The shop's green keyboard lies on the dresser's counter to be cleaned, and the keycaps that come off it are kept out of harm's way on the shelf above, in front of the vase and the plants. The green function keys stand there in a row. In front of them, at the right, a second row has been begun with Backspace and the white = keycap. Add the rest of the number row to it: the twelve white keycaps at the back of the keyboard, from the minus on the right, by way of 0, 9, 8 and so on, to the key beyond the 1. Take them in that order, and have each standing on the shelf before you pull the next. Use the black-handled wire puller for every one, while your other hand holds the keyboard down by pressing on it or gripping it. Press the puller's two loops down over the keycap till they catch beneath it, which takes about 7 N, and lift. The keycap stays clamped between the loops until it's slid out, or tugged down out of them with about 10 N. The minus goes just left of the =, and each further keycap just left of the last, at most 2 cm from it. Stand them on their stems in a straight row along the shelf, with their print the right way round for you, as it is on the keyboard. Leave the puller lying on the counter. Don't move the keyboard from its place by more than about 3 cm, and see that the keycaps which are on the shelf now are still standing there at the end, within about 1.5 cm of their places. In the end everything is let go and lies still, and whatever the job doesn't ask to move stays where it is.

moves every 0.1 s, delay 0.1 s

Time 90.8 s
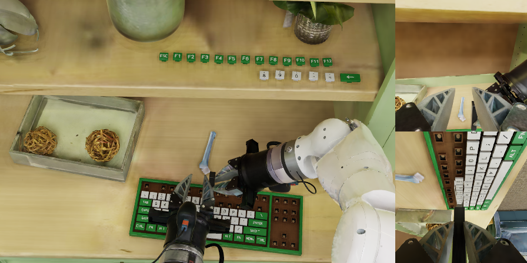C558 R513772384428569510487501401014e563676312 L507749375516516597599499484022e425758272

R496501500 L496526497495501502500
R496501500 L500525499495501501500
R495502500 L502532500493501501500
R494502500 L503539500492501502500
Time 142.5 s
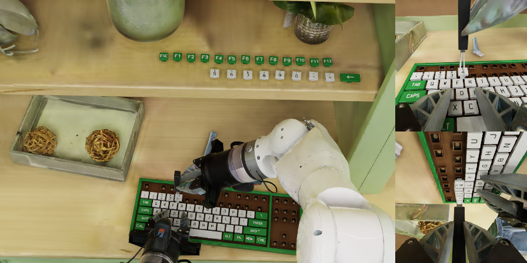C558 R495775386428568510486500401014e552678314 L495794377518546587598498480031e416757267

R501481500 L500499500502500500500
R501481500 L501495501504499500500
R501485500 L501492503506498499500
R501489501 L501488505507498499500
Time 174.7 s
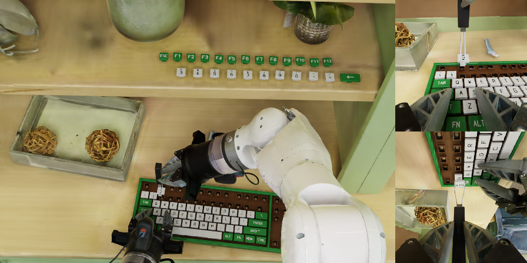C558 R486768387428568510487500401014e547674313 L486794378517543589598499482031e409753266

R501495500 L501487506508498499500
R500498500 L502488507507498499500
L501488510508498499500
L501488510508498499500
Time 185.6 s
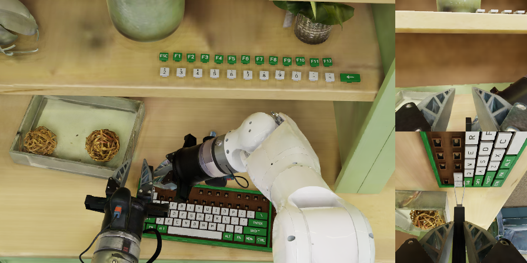C558 R481773388428568510486499401014e544679315 L478741379512512599599499488022e400745269

L497538496494501502500
L499539497493501501500
L500538498492501501500
L502538499492501501500
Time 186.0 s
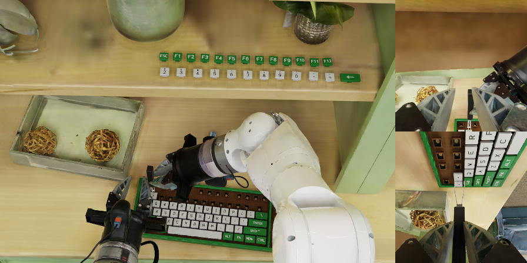C558 R481773388428568510486499401014e544679315 L477756377513521597599500487022e399745266

L504537500492502501500
L506537499491502501500
L505537500491501501500e509509498
L506534500492501501500e509509499
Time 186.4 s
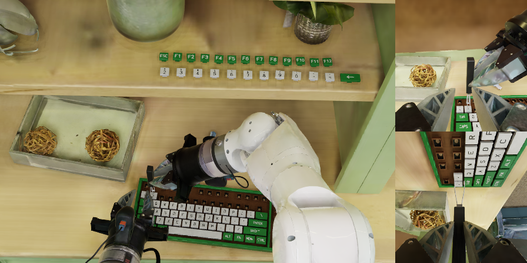C558 R481773388428568510486499401014e544679315 L479771377515532593599500485022e400746265

L504530500493501500500
L503522501495501500500
L502518501496501501500
L503515500497501500500
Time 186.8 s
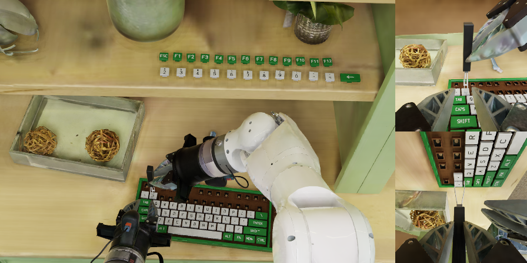C558 R481773388428568510486499401014e544679315 L480783377515541590599499484022e403749265

L503513500497501500500
L503511500
L502509501498500500500
L502508501
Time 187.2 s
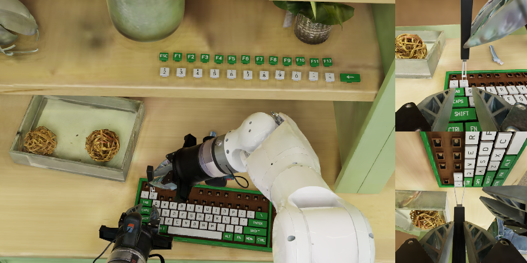C558 R481773388428568510486499401014e544679315 L481788377516544588598499483022e404749266

L502507501498500500500
L502507500
L502506500498501500500
L502504500
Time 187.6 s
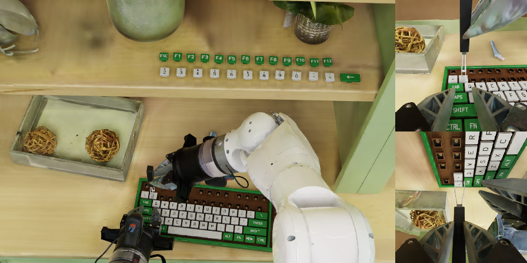C558 R481773388428568510486499401014e544679315 L481791377516547587599499483022e405750266

hold
hold
hold
R500502501 L500505501500500500509
R500503501 L500509501500500500509
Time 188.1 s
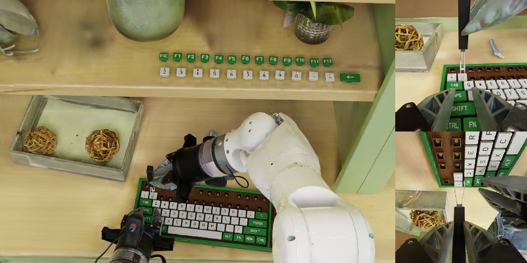C558 R481773388428568510486500401014e544679315 L481792378516547587598499482024e405750267

R500506499 L500509500500500500506
R500506499 L500508499
R500507499 L500506499
R501508499 L500505499
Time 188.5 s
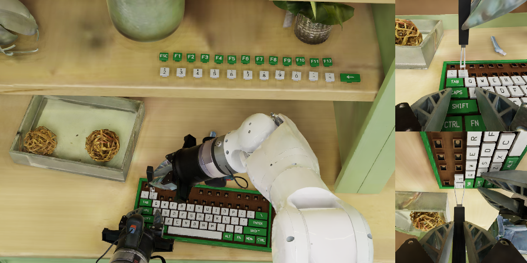C558 R481774388427568510486500401014e544680315 L481794378516547587598499482031e405750267

R501510499 L501505499
R501510499 L501504498
R501509499 L500504498
R502509498 L500504498
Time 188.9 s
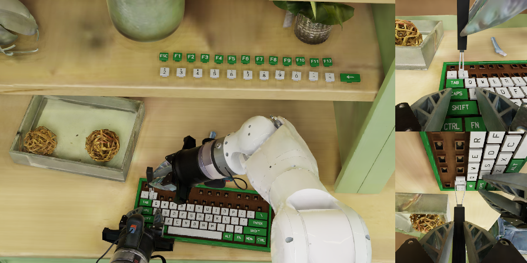C558 R481776389427568511486500401014e544682315 L481794378516546587598499483031e406750267

R502508497 L500504498
R502504498 L500504498
R502500499 L500504498
R502497499 L500504498
